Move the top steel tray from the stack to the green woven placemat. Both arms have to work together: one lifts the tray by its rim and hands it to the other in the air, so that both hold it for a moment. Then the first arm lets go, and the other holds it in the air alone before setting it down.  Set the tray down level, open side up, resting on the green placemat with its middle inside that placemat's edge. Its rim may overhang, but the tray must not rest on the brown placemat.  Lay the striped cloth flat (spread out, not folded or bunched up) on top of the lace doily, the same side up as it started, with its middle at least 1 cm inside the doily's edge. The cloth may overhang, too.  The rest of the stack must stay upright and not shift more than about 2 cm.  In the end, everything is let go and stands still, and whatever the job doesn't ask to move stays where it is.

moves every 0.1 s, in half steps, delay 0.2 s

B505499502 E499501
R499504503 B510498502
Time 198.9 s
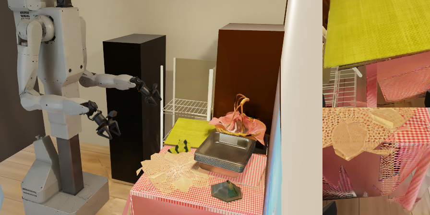C520 R437687636569562462462486409089e301655702 L495684775576561478462515409089e351655823 E500547

R499504503 B515497502
B518496502
B519496502
B519495502
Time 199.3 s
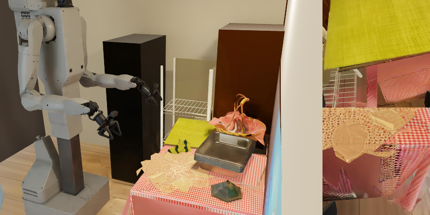C520 R439687636569562462463486408089e303655701 L497684775576561479462515409089e353655822 E500547

B519495502
B519495502
B519495502
B519495502
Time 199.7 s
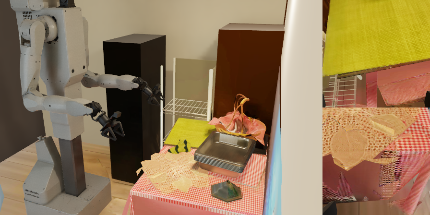C520 R444687633569562462463486408089e307655698 L501684773576561479463515408089e357655819 E500547

B519495503
B519495502
B519496502
B519496502
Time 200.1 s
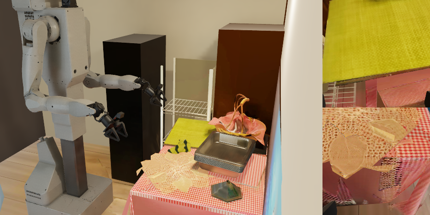C520 R449687631569562463463486408089e312655695 L505684771577561479463515408089e361655817 E500547

B519496502
B519495502
B519495502
B519495502
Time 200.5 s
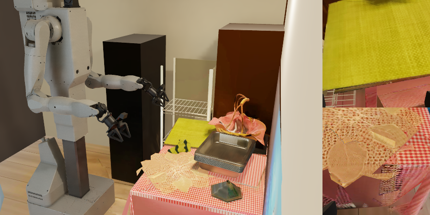C520 R453687629569562463464486408089e316655693 L509684769577561480464515408089e364655815 E500547

B519495503
B519495503
B519495502
B519495502
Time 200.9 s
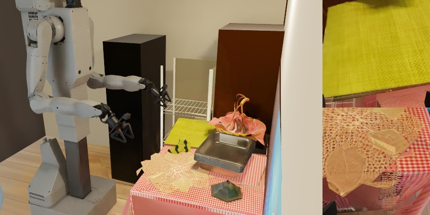C520 R458687627570562463464486408089e321655690 L513684767577561480464515408089e368655812 E500547

B519495502
B519495502
B519495502
B519495502
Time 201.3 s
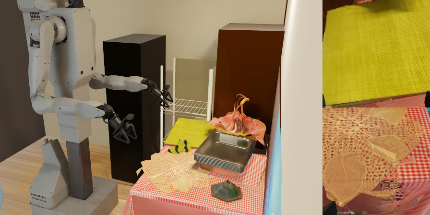C520 R462687625570562464465486408089e324655687 L517684765577561480464515408089e372655809 E500547

B519495502
B519495502
B519495503
B519496503
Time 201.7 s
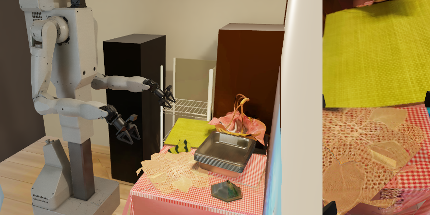C520 R467687623570562464465486407089e329655685 L521684763577561481465515408089e376655807 E500547

B519496502
B519496502
B519495502
B519495502
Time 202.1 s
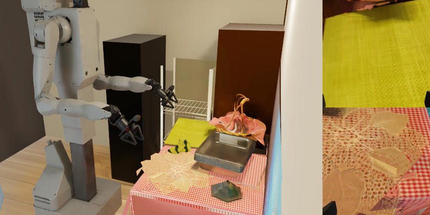C520 R472687620570562464465486407089e334655682 L526684761577561481465515407089e380655804 E500547

B519495502
B519495502
B519495502
B519495503
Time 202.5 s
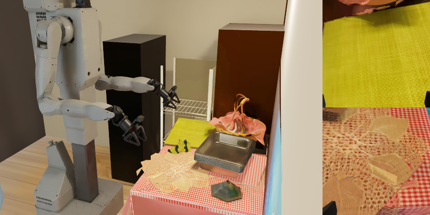C520 R476687619570562465466486407089e338655679 L529684759577561481466515407089e384655802 E500547

B519495503
B519495502
B519495502
B519495502
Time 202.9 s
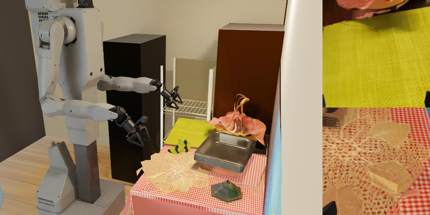C520 R482687616570562465466486407089e343655676 L534684758577561482466515407089e388655799 E500547

B519495502
B519495502
B519495502
B519495503
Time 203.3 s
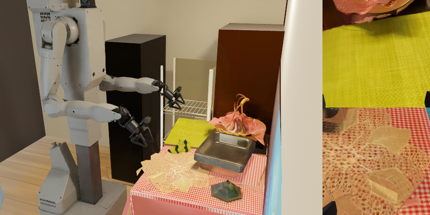C520 R486687614571562465467486407089e347655674 L537684756577561482466515407089e391655797 E500547

B519495502
B519495502
B519495502
B519495503
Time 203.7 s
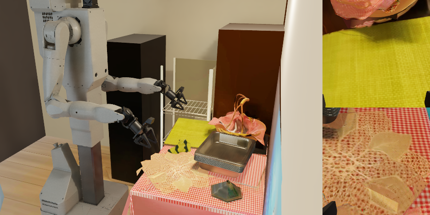C520 R491687612571562465467486407089e351655671 L542684754577561482467515407089e395655794 E500547

B519496503
B519496502
B519496502
B519495502
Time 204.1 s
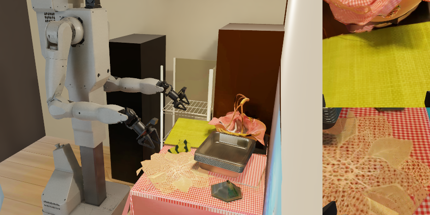C520 R495687610571562466468486407089e356655669 L546684752577561483467515407089e399655792 E500547

B519495502
B519495502
B519495503
B519495502
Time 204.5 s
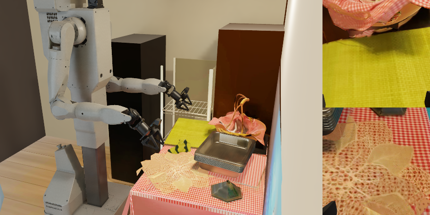C520 R501687608571562466468486406089e361655666 L550684750577561483468515407089e404655789 E500547

B519495502
B519495502
B519495502
B519495503
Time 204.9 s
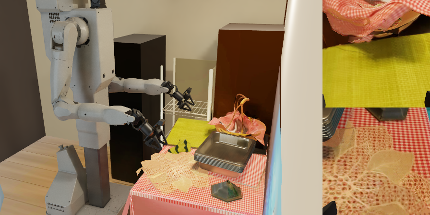C520 R505687606571562466468486406089e365655663 L555684749578561484468515406089e408655787 E500547

B519495502
B519495502
B519495502
B519495502
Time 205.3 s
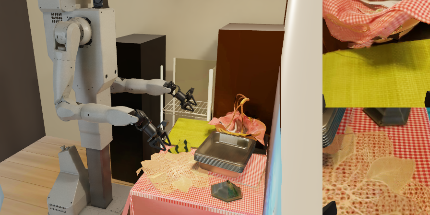C520 R510687604571562467469486406089e370655660 L559684747578561484469515406089e412655784 E500547

B519495503
B519495502
B519495502
B519495502
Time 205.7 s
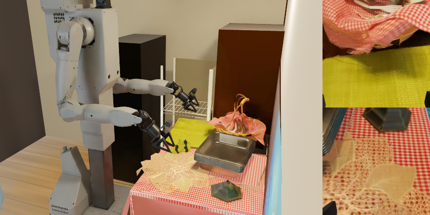C520 R514687603571562467469486406089e374655658 L562684745578561484469515406089e415655782 E500547

B519495502
B519495503
B519496503
B519496502
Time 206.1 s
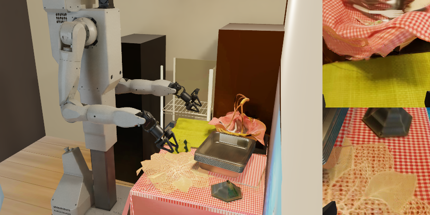C520 R520687600572562467470486406089e379655655 L567684743578561485469515406089e420655780 E500547

B519495502
B519495502
B519495502
B519495502
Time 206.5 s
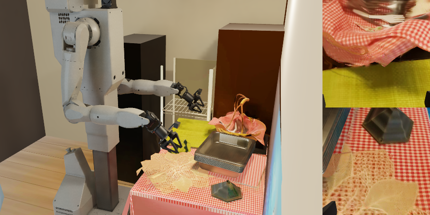C520 R524687599572562468470486406089e383655653 L571684742578561485470515406089e423655778 E500547

B519495502
B519495502
B514496502
B509497501
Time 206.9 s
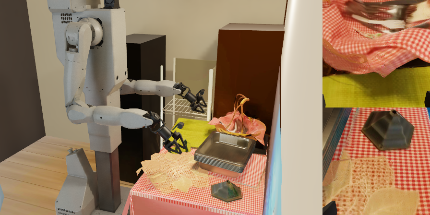C520 R529687597572562468470486406089e387655651 L575684740578561485470515406089e427655776 E500547

B505498501
hold
hold
hold
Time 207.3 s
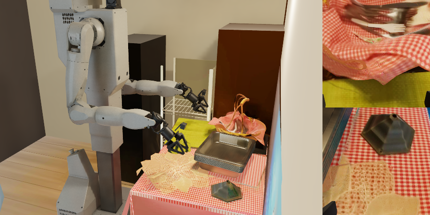C520 R532687596572562468471486406089e390655649 L577684739578561485470515406089e429655774 E500547

hold
R494508521506498500460
R488516541511496501460
R481524562518494503465
R477530574520494504486
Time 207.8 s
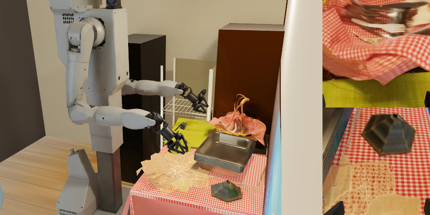C520 R531687597572562469471487405064e390655650 L577684739578561485470515406089e430655774 E500547

R478528573520492502500
R478526572520492502500
R475526570520494504500
R476526572520494504500
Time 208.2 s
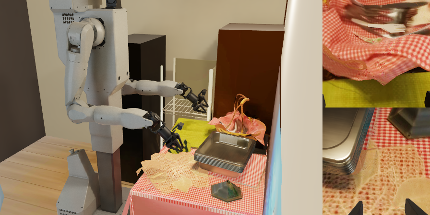C520 R528692610572566481476499403039e386655655 L577684739578561485471515406089e430655774 E500547

R487518552513496502500
R485518553513494502500
R483520560515494502500e478498511
R477524570520494502500
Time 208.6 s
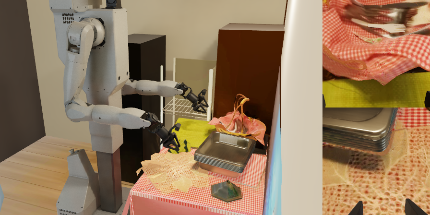C520 R524697623571570492480510403039e382655660 L577684739578561485471515406089e430655774 E500547

R482522549513494502500
R480520546511496503500
R482520558516494504500
R478524572520494504500e480496508
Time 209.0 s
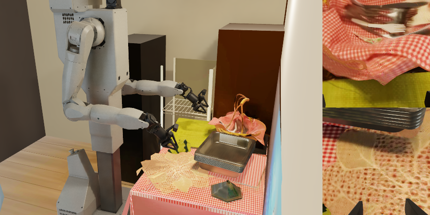C520 R521701633570571501483519403039e378654662 L577684739578561485471515406089e430655774 E500547

R483518553515494502500e481498499
R482520543511496503500
R483518539511496503500
R484518543511496503500e485498498
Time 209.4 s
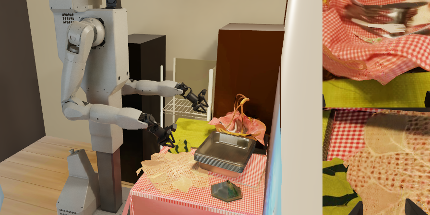C520 R518703646569571514487531406039e376654664 L577684739578561485471515406089e430655774 E500547

R485518540511496503500e485498492
R487516531507496502500
R489512518505498503500
R490510514504500501500
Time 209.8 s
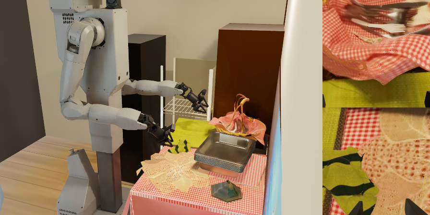C520 R516706654568571521489537408039e374654665 L577684739578561485471515406089e430655774 E500547

R493510517506498500500
R493510517507498502500e491500484
R492510515e492500481
R493508512502498501500
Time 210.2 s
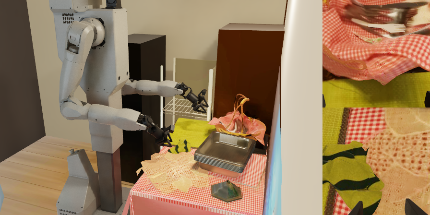C520 R515707656567570524489541409039e373653664 L577684739578561485471515406089e430655774 E500547

R494506508
R495506506
R497504503
R499502502
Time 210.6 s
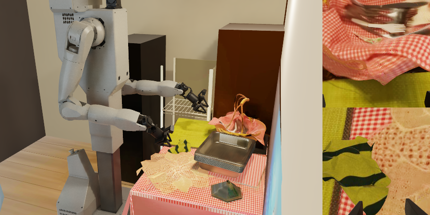C520 R514708658567570525490541409039e372653663 L577684739578561485471515406089e430655774 E500547

hold
R499502502
R499502502
R499502502
R499502502
hold
R511512503501498504500
R525522505502496506500
R545530505500496508500
R559524503500496508500
R551516501500496506500e556508472
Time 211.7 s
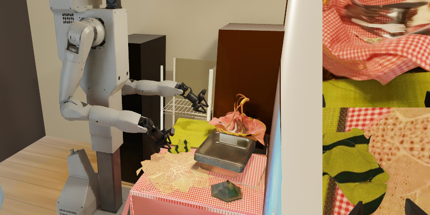C520 R516714659563573526489541410039e377654662 L577684739578561485471515406089e430655774 E500547

R537514505501496504500e541504471
R526518505
R516522491499500502500
R510516497
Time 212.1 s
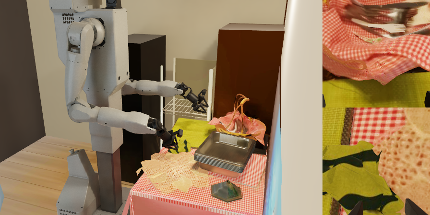C520 R524717663559575530491543410039e386655659 L577684739578561485471515406089e430655774 E500547

R507514502
R507512504e507500481
R506508505e506500477
R507504502498498501495
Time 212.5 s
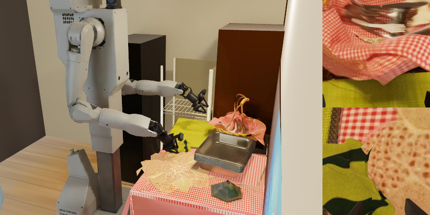C520 R524721662559576529490543410039e387655658 L577684739578561485471515406089e429655774 E500547

R506504492498500501495
R507506496498502499492
R506508500499502498492
R502508499500500500492e504500486
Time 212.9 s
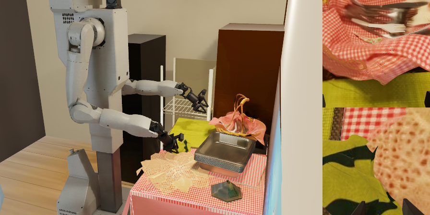C520 R525723664558575530490543410032e388655656 L577684739578561485471515406089e429655774 E500547

R501504498498500501492e503500482
R503500495498500501492
R502500491498500501492
R502500493498500501492
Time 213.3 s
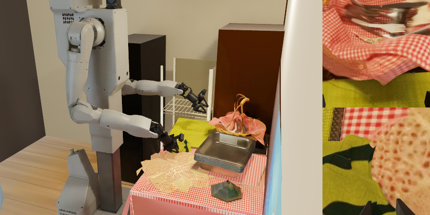C520 R525723665559575530490543410019e388655655 L577684739578561485471515406089e429655774 E500547

R500502494498500501493
R500502494498500501494
R500502494498500501495
R498502494498500501495
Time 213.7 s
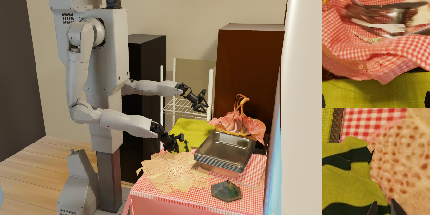C520 R526723664559575530490543410012e389655654 L577684739578561485471515406089e429655774 E500547

R499502496498500501495
R499502496499500502495
R499502498501500502506
hold
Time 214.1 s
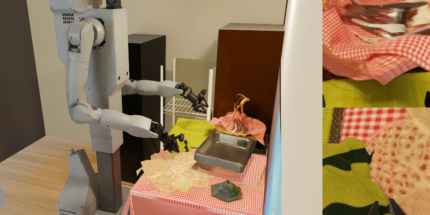C520 R526723664559575530490543410010e389655654 L577684739578561485471515406089e429655774 E500547

R499502496
R499502496
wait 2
R498482492
R497464489
R496438480
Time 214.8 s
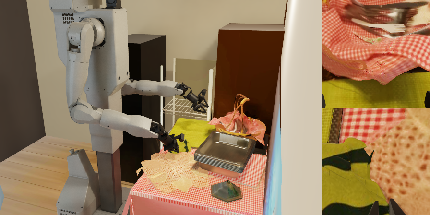C520 R526723664558575530490543410010e388655654 L577684739578561485471515406089e429655774 E500547

R499418477
R496414468e478496463
R496420459e479494450
R490444434
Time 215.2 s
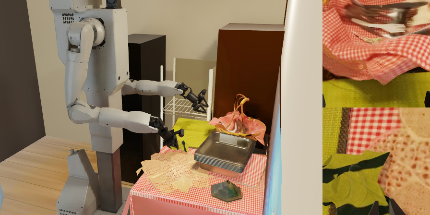C520 R524712661557576530490543410010e386655652 L577684739578561485471515406089e430655774 E500547

R489466424
R491482449
R487492450e484484427
R488492441e484478413
